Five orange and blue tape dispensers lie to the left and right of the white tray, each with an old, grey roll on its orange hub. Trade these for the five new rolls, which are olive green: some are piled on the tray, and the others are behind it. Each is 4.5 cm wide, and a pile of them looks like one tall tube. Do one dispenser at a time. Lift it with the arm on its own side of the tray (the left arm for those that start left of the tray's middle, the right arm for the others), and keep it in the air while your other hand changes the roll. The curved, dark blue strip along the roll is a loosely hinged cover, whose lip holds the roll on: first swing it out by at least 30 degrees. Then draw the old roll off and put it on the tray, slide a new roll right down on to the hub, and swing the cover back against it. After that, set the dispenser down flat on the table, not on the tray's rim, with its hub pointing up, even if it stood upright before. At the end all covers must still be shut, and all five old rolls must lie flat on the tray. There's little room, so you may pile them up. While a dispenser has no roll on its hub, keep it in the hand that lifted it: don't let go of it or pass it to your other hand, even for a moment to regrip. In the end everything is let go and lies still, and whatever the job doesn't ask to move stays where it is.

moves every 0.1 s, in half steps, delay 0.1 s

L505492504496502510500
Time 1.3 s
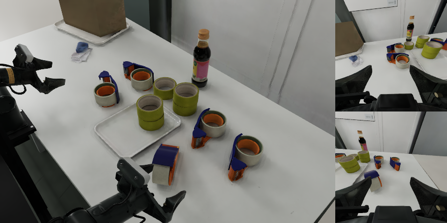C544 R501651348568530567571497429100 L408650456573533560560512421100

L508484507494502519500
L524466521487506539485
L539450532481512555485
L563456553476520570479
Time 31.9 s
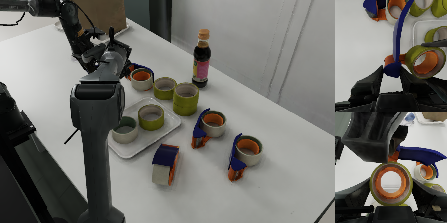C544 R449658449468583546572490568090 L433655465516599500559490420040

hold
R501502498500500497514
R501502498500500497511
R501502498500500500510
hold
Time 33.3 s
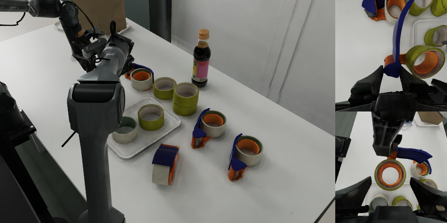C544 R452650445469583546572489569099 L433655465516599499559490420040

R559430408 L492460597567530479490
R545448422 L487440614585540479490
R533464438 L486424621597544481490
R516480461 L486408610601546488490
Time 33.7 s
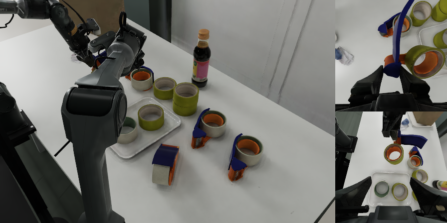C544 R462637431469583547572488568099 L432651478528592528544513411040

R507492477 L486398597601546491490
R502498486 L490406571585538495490
R502498489 L495418551569530497490
R502498489 L500442530545518497490
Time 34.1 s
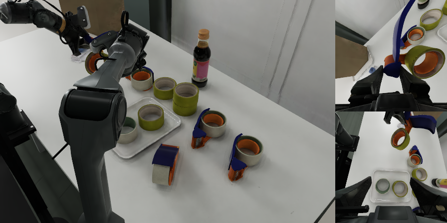C544 R463636429469583546572488568099 L429639492542570558524553419040

R504496490 L501460517527510497490
R502496491 L505486512506502500490
R501498496 L509506514493498505490
L518542513470492516490
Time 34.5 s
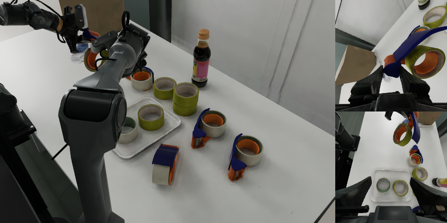C544 R464636428469583546572489569099 L429636494544564563518562424040

L526570512449490527490
L533592499433490534490
L537604482423492539490
L536600465422494538490
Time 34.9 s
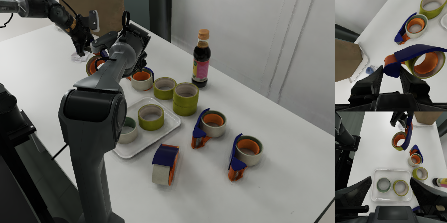C544 R464636427468583546572489569099 L432650495528586542514540409040

L535592454423498536490
L527566457442500526490
L520544465457502518490
L513518479478502510490
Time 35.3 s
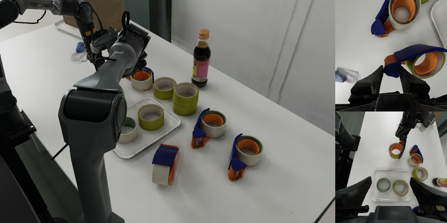C544 R464636427468583546572489569099 L436665489509599505513504401040

L509502489489502504490
L505494497
L503494497
L503494497
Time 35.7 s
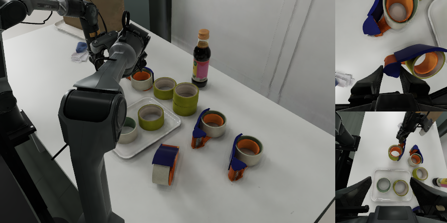C544 R464636427468583546572489569099 L438667488507600499513498401040

L503496500
L503496500
hold
hold
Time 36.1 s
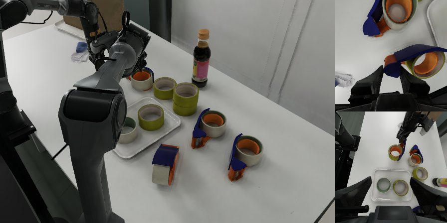C544 R464636427468583546572489569099 L438667488507600498513497401040

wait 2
L501508498
L501518498499502502490
L501530498497502503490
L500538497496502505490
L500538497
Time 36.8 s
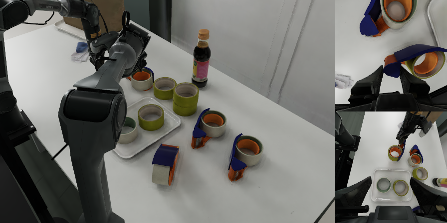C544 R464636427468583546572489569099 L438669487505600496512496401040

L498532496497500503490
L498528496
L497526497
L497526497
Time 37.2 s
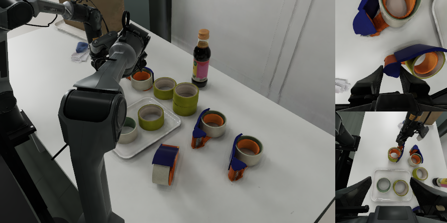C544 R464636427468583546572489569099 L438673487504600495512495401040

L497526497499500502490
L497520497
L495518496
L495518496
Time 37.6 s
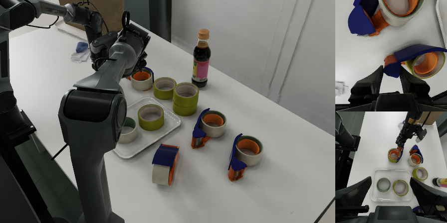C544 R464636427468583546572490569099 L438676487504600495512494401040

L495514496
L495512496
L495510496499500502519
L497508497499500502519
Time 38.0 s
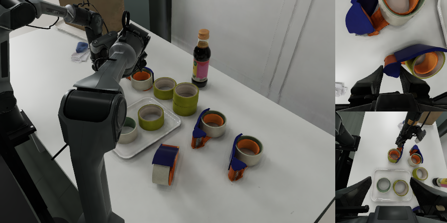C544 R464636427468583546572490569099 L438677487504600495512494401041

L497508497499500502516
L497508497
L496508499
L496506499
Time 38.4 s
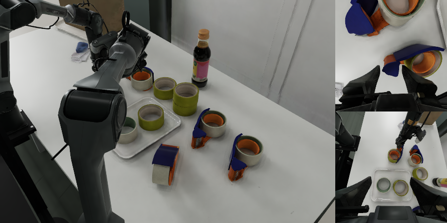C544 R464636427468583546572490569099 L438677487504600494512494401058

L496506499
L497504497
L498504499
hold
hold
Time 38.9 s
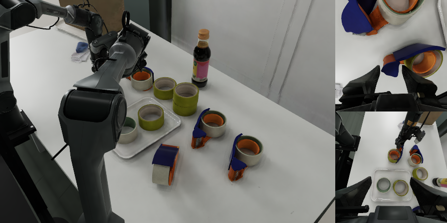C544 R464636427468583546572490569099 L438677486503600494512493401058

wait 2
L499486502
L497474503
L500438506505498494500
L506404511511496488500
L533398535516476482500
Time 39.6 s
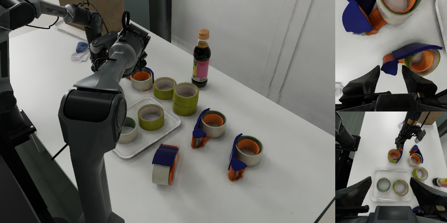C544 R464636427468583546572490569099 L438676486503600493511493401058

L557412553516458479500
L586452575509434478500
L603486586503420479500
L588510572499430483500
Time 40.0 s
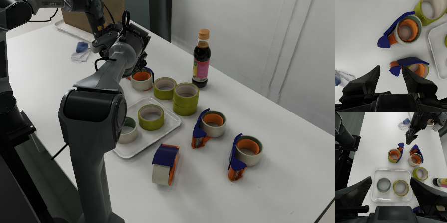C544 R464636427468583546572490569099 L448663495515599504534499406058

L570512554498444487500
L540500533501468490500
L523490520502484494500
L511486512504494495500
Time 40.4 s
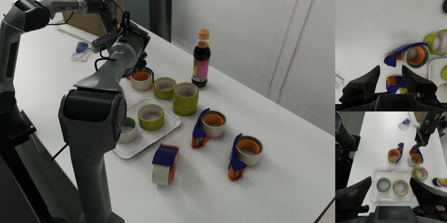C544 R464636427468583546572490569099 L458667503518598507559495419058

L506486511503496497500
L506488508
L505488510
L502490507
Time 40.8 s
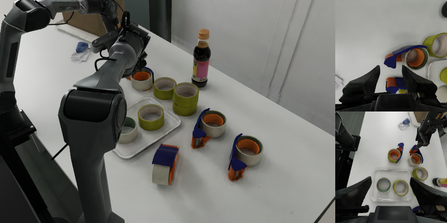C544 R464636427468583546572490569099 L459666503519598508560495420058

L500494503
hold
hold
hold
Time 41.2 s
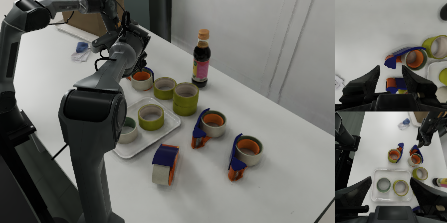C544 R464636427468583546572490569099 L459665504519598508560495420058

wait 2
L500510500
L500518500499500502500
L500538503497500503500
L502556504496500505500
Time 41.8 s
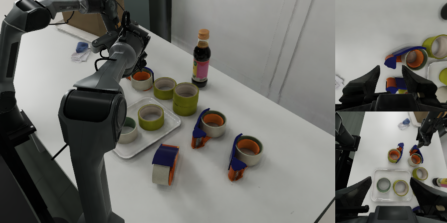C544 R464636427468583546572490569099 L459666504519598508560495420058

L505562504
L503564503499500504500
L503550503
L503538500
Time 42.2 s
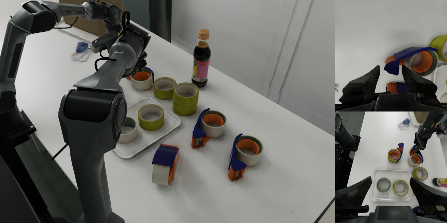C544 R464636427468583546572490569099 L460674505517598506561495421058

L503522500
L501514498
L498508499
L498508499
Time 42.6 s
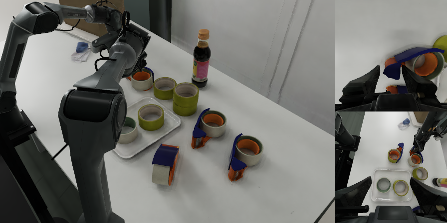C544 R464636427468583546572490569099 L460678505516599506561495421058

L498508499500500500460
L498506499500500500460
L498506499499500502460
L498506499499500502461
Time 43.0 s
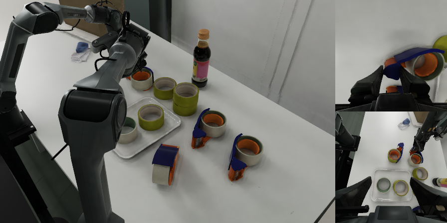C544 R464636427468583546572490569099 L460678505516598507561495421040

L498506499500500500461
L498504499500500500461
L498496499
L498486499
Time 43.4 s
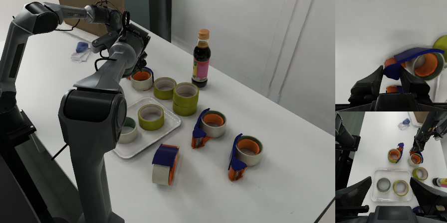C544 R464636427468583546572490569099 L460678505516598507561495421040

L498464499
L498444499
L500438500
L506434502
L509442505502498494490
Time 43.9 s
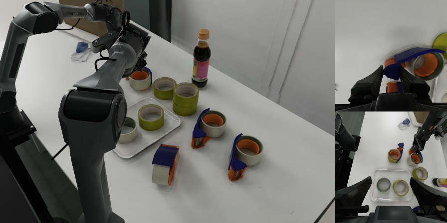C544 R464636427468583546572490569099 L459676504513599504561496421040

L509450505502498494490
L507458504504500493490
L507462504505500494490
L507464504505500494490
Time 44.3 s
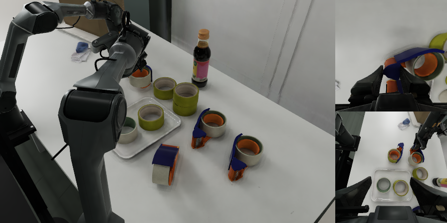C544 R464636427468583546572490569099 L459673504513599504561495421040

L507466504504500493490
L507470504502500494490
L506480502
L504490501
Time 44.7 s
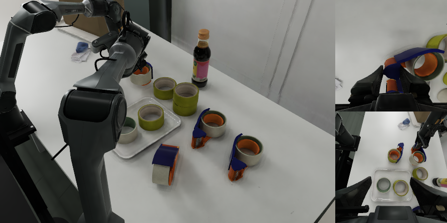C544 R464636427468583546572490569099 L460670505515599506561496421040

hold
hold
hold
hold
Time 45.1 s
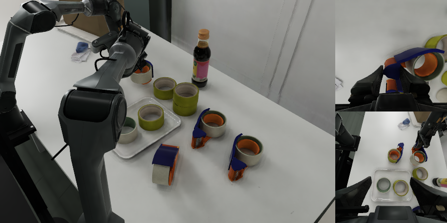C544 R464636427468583546572490569099 L460669504515599506561495421040

hold
hold
L494498489490488496490
L487494475481478491490
L486488437456456480490
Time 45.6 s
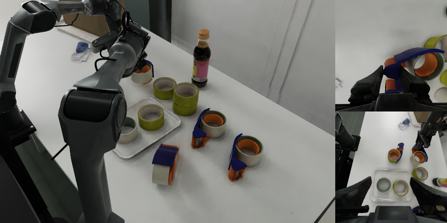C544 R464636427468583546572490569099 L460668504517598504562493422040

L488484404436438473490
L503478372417426467490
L520474353407420466490
L527466351406422471490
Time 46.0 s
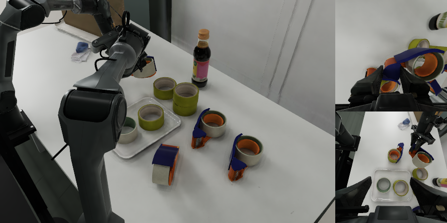C544 R464636427468583546572490569099 L459664488534592480580461454040

L529460361406424473490
L522464399426440481490
L514472432445456486490
L508486470473476495490
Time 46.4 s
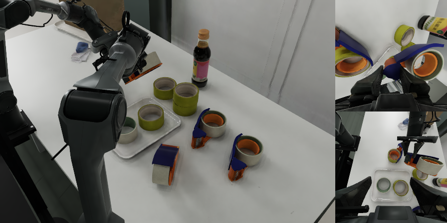C544 R464636427468583546572490569099 L463658468557572460580441510040

L502496489489490498490
R505506518500506500500 L494502519517506502490
R514514536499510502500 L487502542540518506490
R527530575499520504500 L463500566569540513490
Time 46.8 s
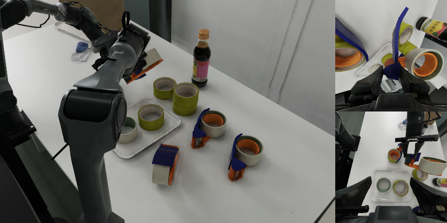C544 R464636428468583546572490568099 L464656467560570461579441516040

R539546607500530506500 L441496579589558520490
R541546602502530504500 L427498558592576528490
R538540584500526503500 L420500536592588535490
R524520551502516501500 L452502497582596537490
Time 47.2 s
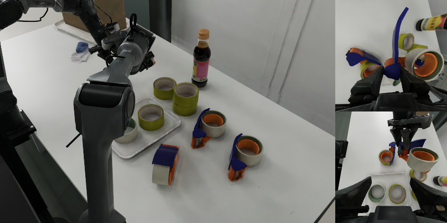C544 R468643442471583548581494559099 L455655478543588481581453465040

R516506527504508498500 L485502471575600536490
R511498515504504498500 L513502464557582526490
R508498512 L525502469542564516490
R509498511 L519500485525536508490
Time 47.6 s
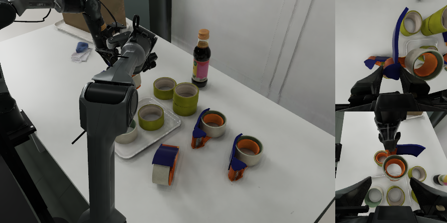C544 R469645445472583549583495555099 L452655474522598498558485420040

R508498509 L511498499514518502490
R506498508 L506498505508506499490
R505500507 L505500507506502500490
R503500503 L505500507
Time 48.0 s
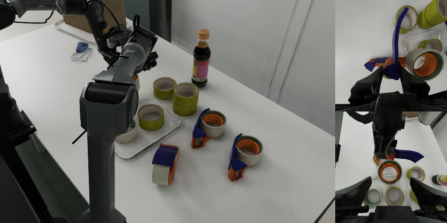C544 R470645446473582550584494554099 L454655471519598503545494411040

L503500508
L503500505
hold
hold
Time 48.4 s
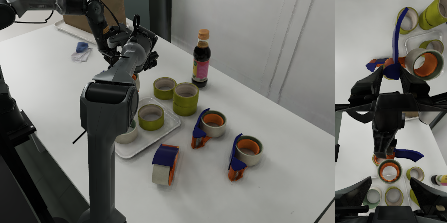C544 R470645446474582550584494554099 L454655472519598504545495411040

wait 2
R498510506
R492520512502498501500
R486538525502498504500
R477552533503496505500
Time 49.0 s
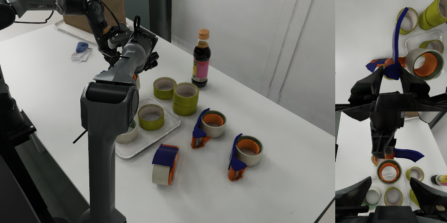C544 R471646448474582551584493554099 L455655472519598505545496411040

R468558536500496506500
R465554536502496504500
R468540530
R476530524 L498502496
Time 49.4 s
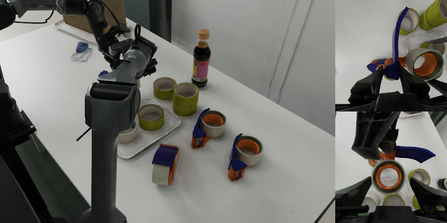C544 R469656452473582550584494554100 L455655473519598506545497411040

R481512515 L498502496
R485498508 L498502496
R485494505
R486494504
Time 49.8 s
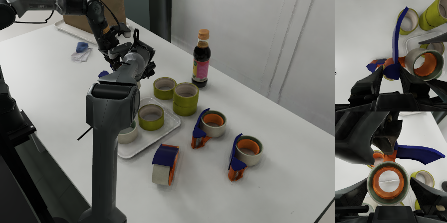C544 R468659454473582550584494554100 L455655473519598506545496411040

R485494502502498504460
R485494502502498504460
R492494503502500501460 L497502497
R495494503502500501460 L497502497
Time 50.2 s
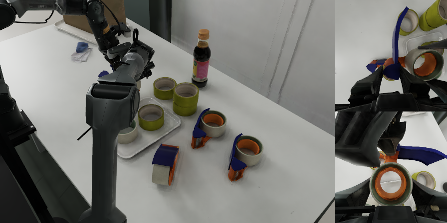C544 R467659454472582550583495555086 L455655473520598506545496411040

R495496503502500501460
R496484502
R497474500
R496452499
R495432496
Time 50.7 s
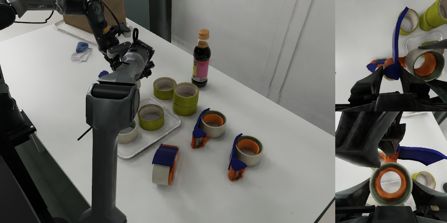C544 R466658454471582550583495555086 L455655473519598505545496411040

R495430496
R498436496
R500452497
R500468497
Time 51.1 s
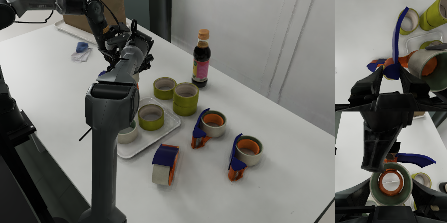C544 R466651454471582549583497555086 L454654473519598505545496411040

R501476498
R501478498
R501480498
R501480498
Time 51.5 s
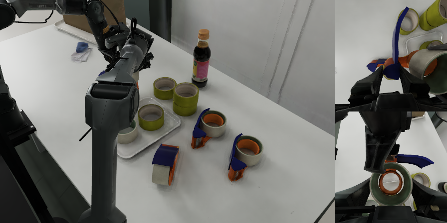C544 R466650454471582549583497555086 L454654473519598505545496411040

R501484498
R503496497 L499502504
R504506495 L496500507
R503508497 L496500507
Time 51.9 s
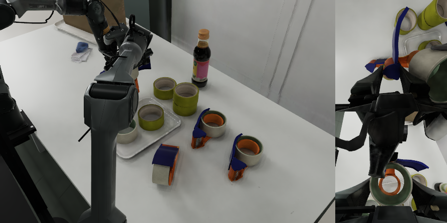C544 R465647455471581552583495555086 L455654472520598505544495410040

R501508496 L498500506
R500506497
R500506497
R500506497
R500506497
R500504497
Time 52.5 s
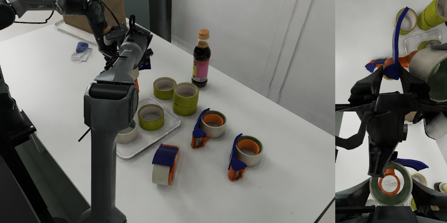C544 R466647454472581551583494555086 L455654472519598504544495410040

hold
hold
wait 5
R506498490
R513500479
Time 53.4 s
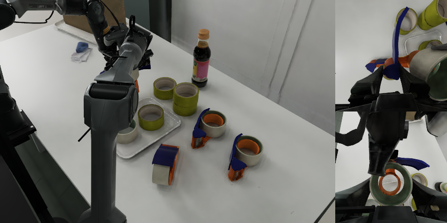C544 R466647454472581551583495555086 L455654472519598505544496411040

R526498459
R543494442
R546488423502518501490
R538484414500532500490
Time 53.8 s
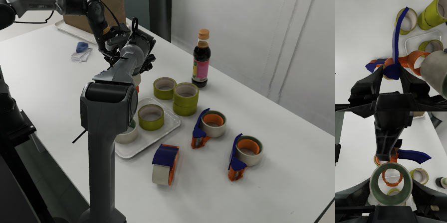C544 R469648445472582549583495555086 L455654472519598505544496411040

R510498410496560502490
R493512408495580503490
R478540416495590506490
R473558425498592511490
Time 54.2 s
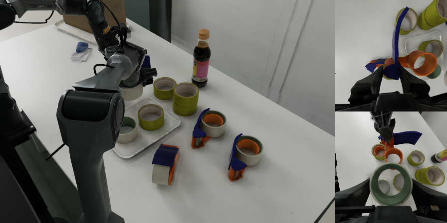C544 R470647429489584553597497525086 L455654472519598505544496411040

R483554450501572511490
R490544469505554510490
R498520490506528505490
R500506500506514502490
